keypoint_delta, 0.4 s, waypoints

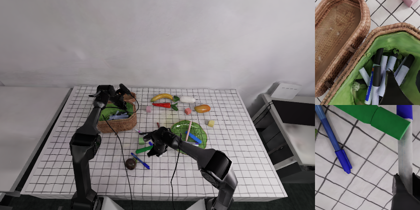R 35 813 306, 0 100 -1, 84 0 54, 15. L -195 722 577, 17 92 34, 69 13 -71, 31. Camera 894, 2 78 63, 100 -3 0

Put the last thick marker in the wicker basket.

R514482475511500509486500493 L500500500497499503503501497
